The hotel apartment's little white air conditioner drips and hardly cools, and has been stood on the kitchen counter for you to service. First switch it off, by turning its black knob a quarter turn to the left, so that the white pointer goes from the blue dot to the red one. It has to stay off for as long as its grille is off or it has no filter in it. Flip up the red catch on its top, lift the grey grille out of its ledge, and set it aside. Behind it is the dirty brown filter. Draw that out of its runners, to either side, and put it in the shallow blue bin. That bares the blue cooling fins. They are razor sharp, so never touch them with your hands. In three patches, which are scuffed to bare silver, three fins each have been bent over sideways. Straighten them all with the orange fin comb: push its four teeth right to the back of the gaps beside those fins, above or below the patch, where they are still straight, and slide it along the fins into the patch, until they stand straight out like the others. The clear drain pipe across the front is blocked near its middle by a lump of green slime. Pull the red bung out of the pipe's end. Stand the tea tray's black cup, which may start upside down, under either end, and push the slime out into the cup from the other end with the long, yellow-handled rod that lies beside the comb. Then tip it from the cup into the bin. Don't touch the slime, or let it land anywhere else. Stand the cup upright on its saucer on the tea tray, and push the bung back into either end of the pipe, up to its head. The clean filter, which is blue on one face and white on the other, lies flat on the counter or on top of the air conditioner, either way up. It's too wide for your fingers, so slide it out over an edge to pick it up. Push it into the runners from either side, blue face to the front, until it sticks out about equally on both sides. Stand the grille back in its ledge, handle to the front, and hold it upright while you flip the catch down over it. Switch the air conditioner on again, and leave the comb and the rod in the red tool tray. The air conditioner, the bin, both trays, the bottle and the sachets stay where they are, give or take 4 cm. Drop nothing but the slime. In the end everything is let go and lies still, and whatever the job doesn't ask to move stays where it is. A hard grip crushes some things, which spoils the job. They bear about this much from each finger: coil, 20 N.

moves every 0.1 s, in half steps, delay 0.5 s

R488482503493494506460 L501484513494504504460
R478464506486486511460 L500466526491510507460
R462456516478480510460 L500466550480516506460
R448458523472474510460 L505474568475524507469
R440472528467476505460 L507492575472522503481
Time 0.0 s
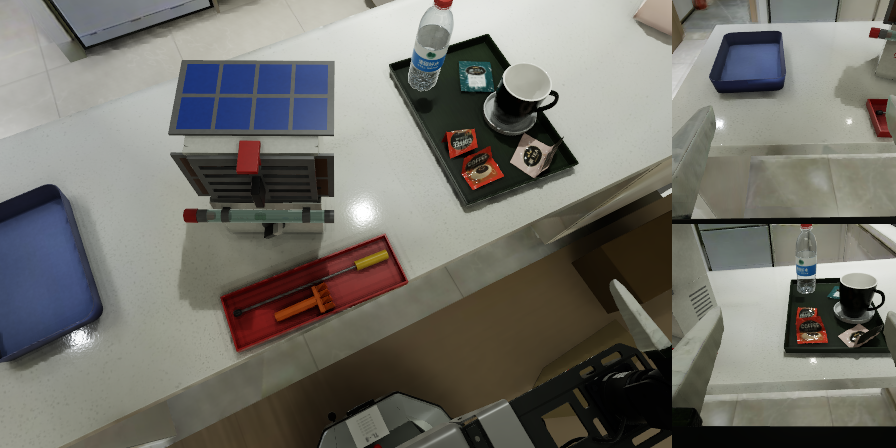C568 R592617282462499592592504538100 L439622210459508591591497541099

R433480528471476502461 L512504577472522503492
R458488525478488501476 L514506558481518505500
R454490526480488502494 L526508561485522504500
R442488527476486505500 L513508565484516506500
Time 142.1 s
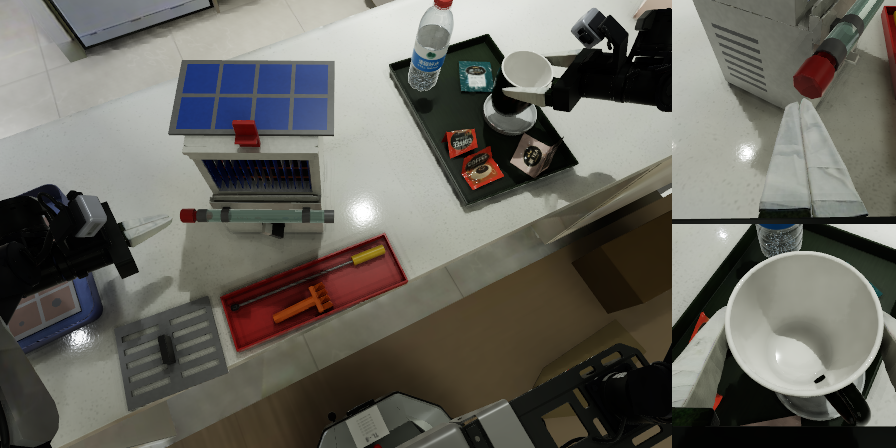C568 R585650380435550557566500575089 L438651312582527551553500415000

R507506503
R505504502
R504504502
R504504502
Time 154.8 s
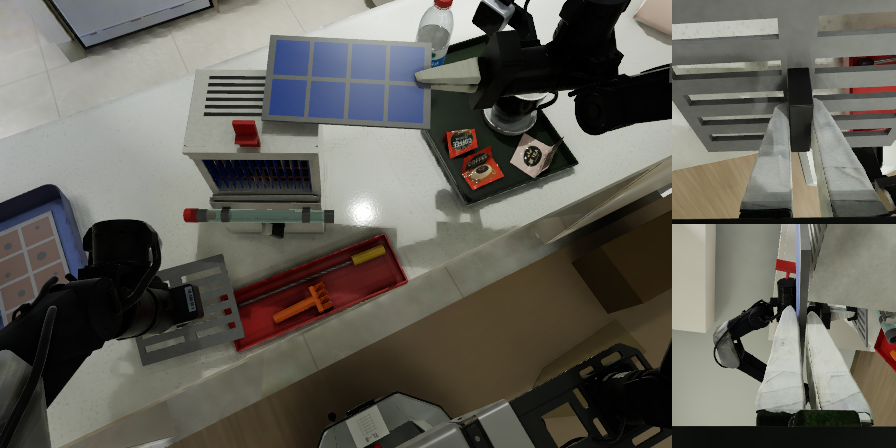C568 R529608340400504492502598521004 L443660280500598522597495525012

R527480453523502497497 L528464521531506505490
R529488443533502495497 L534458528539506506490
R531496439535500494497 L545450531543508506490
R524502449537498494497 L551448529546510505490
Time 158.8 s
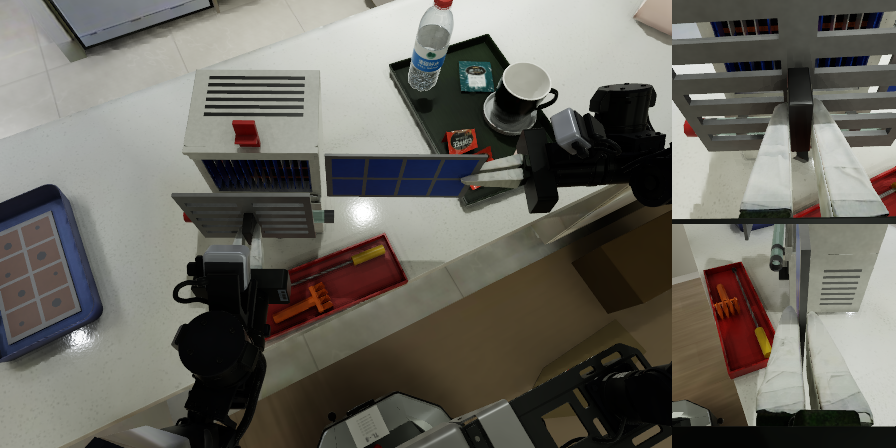C568 R546632319402517503503500600004 L474627298501518598600499499012

R488502502
R488502502
R487502501
R488502502
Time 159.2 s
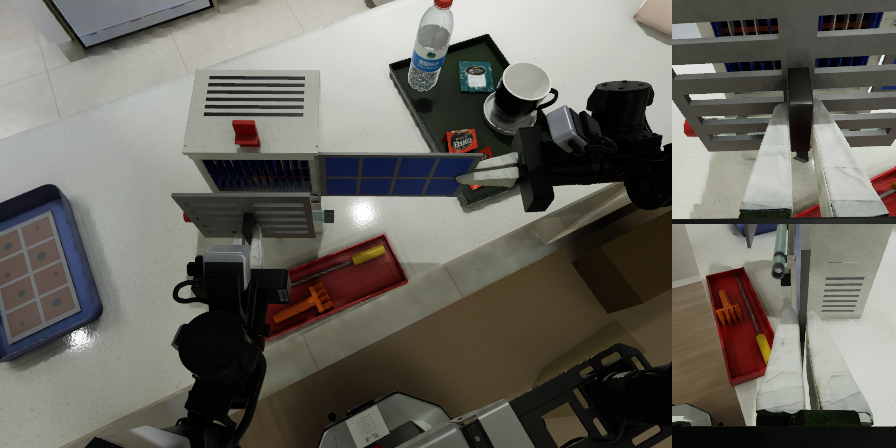C568 R544631319401516502502500600004 L474627298501518598600499499012

R488502502
R487502501
R488500502
R494500499
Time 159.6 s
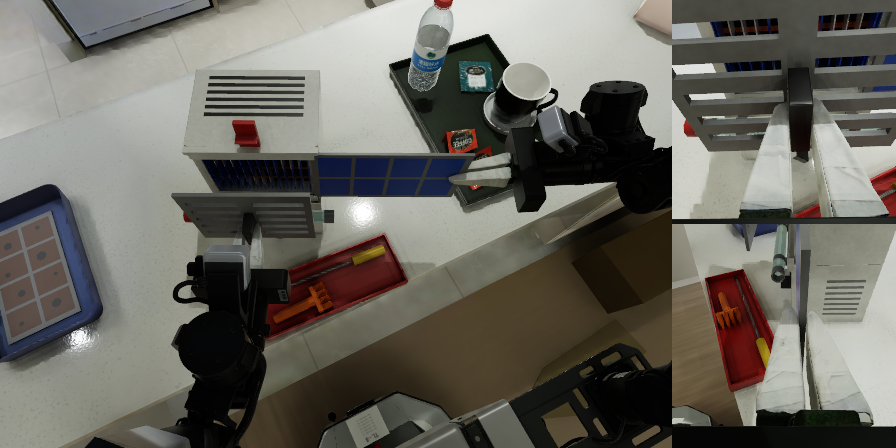C568 R542631319401516502502501600004 L474627298501518598600499499012

hold
hold
hold
R472502503
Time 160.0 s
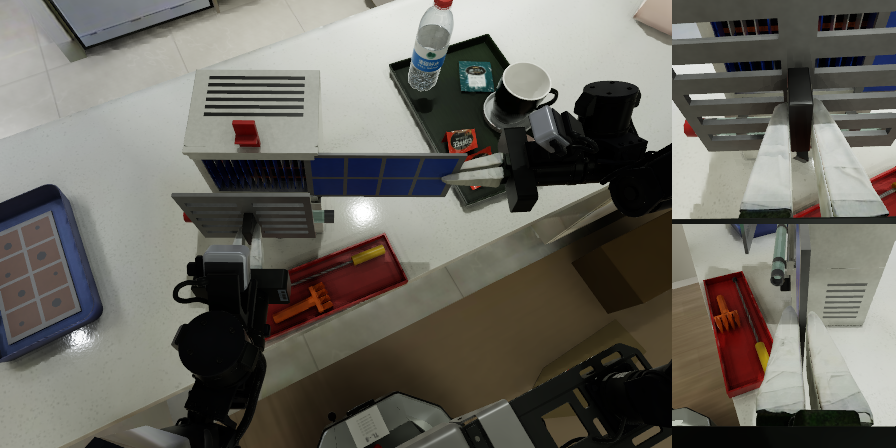C568 R539631319401516502502500600004 L474627298501518598600499499012

R446500503
R428500501
R422498503
R445498502
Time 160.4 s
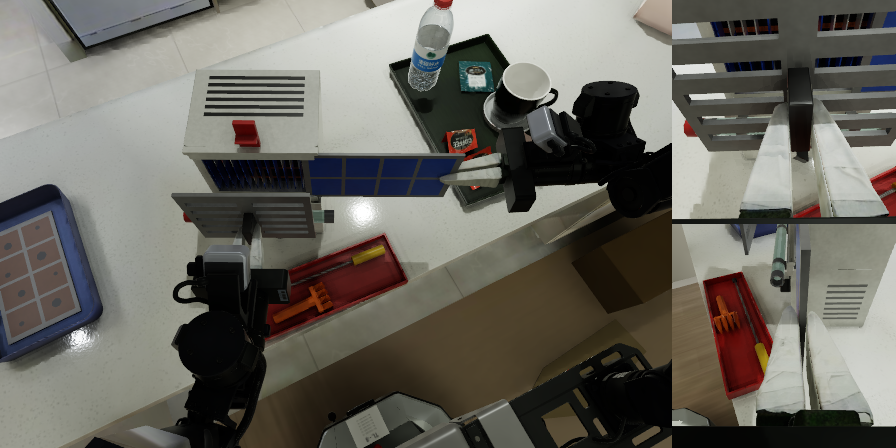C568 R539631319401516502502500600004 L474627298501518598600499499012

R445498502
R434498502
R445496500
R445498500
